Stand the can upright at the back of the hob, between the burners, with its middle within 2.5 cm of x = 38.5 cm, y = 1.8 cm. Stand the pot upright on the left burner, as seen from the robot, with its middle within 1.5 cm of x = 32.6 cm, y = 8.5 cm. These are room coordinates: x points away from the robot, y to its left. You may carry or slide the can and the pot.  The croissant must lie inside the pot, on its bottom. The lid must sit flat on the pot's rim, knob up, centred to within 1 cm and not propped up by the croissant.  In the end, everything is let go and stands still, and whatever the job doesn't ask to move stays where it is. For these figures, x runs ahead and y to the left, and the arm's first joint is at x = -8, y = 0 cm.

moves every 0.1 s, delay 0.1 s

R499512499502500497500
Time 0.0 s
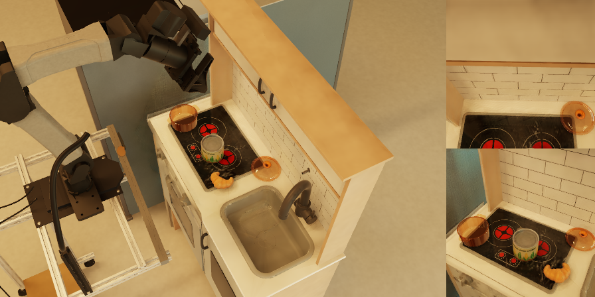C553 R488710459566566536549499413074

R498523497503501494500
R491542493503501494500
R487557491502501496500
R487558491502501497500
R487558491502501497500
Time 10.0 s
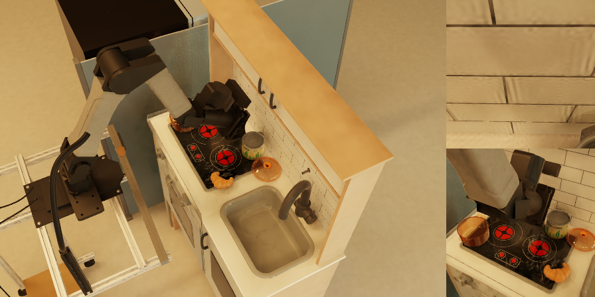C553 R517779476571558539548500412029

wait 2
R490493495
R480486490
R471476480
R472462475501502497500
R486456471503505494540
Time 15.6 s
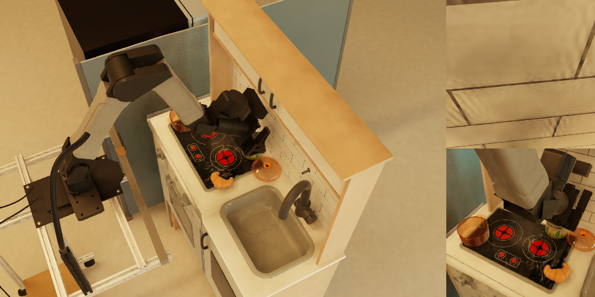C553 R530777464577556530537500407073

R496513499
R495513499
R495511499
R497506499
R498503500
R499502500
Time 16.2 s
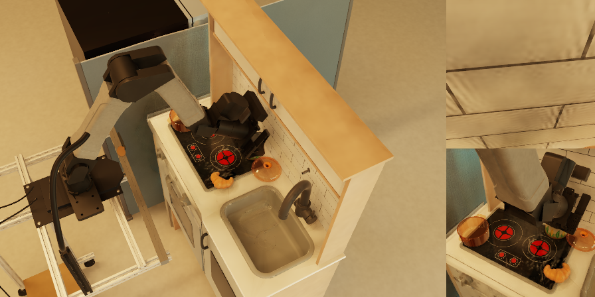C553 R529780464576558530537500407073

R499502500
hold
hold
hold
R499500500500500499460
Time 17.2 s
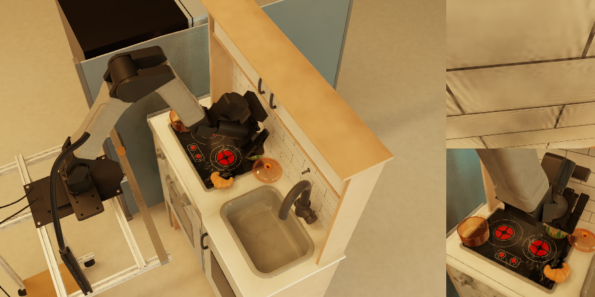C553 R529780464576558530537500407061

R494494498
R489487496500500499490
R484482502500498498490
R480478507501497498490
R481479518501495498490
R482480526501493497490
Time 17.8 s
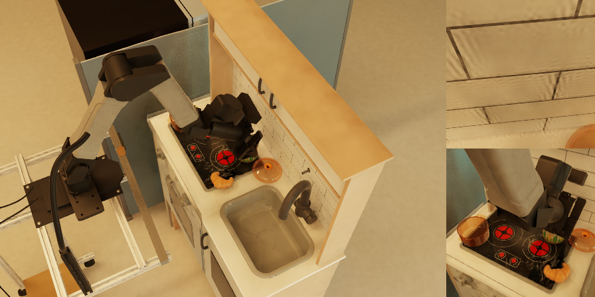C553 R522780462574560530537500407061

R484481530501492497490
R489482523501494497490
R496484518501496497490
R499487516501497497490
R500489517501497497490
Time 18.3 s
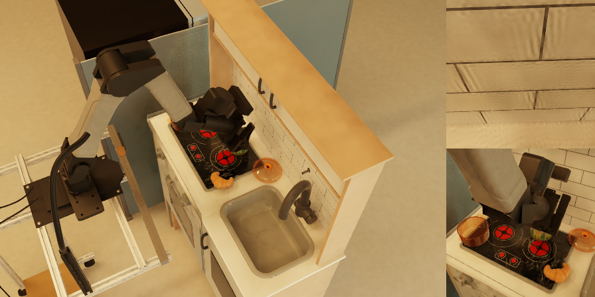C553 R517780469572560535544500410061

R500491516501497498490
R501493516501497498490
R503494515501497498490
R503496516501497498490
R503498516501497499490
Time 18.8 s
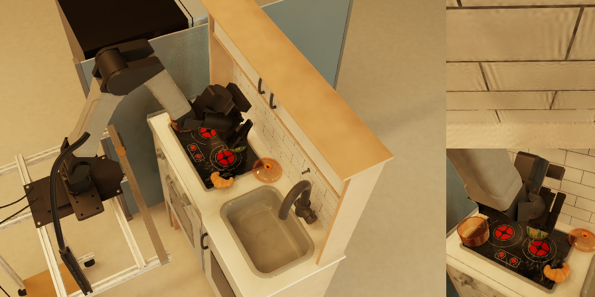C553 R516780472571560536546500411061

R503497515
R502497512
R501497511
R501497510
R501497510
R501497510
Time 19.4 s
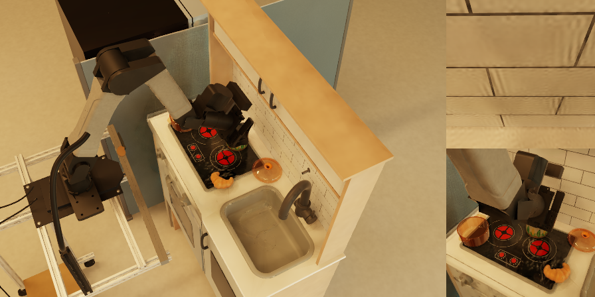C553 R517780473571560537547499412061

R501497509
R501497506
R502498503
R502498501
R501499500
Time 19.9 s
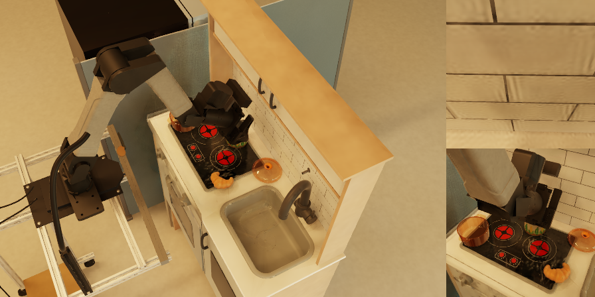C553 R517779475570560539548500412061

R501499500
hold
R501499500500501500514
R501499500500501500514
R500499500500500499514
hold
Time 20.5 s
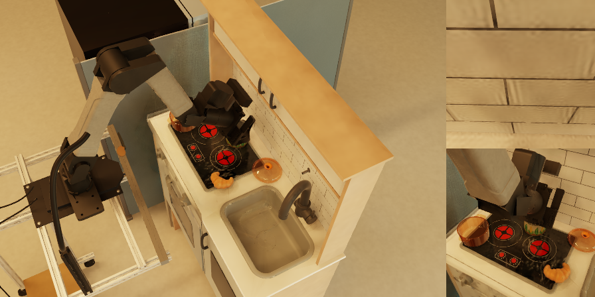C553 R517779476570560539548500412075

hold
hold
hold
R493494496
R487487492500501499500
R482477489501501498500
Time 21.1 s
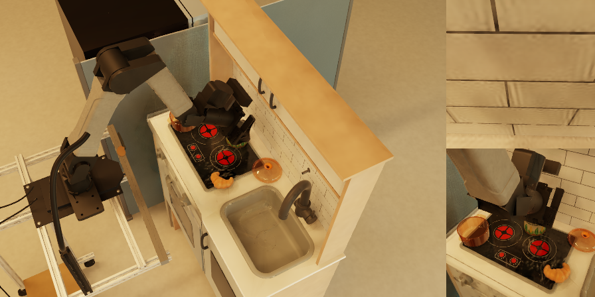C553 R516780475570560538548500412074

R483463490502500495500
R478454491503500494500
R469455490503499496500
R459471491500499501460
R456484493498498505460
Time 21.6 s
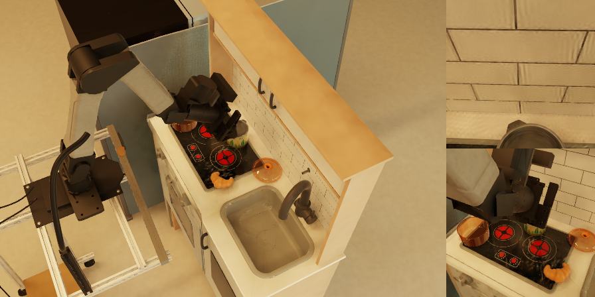C553 R504767471571558541550500413059

R461493495497499506467
R461494494497499506489
R461494493497499506506
R470493494498499504500
R473494495498499503500
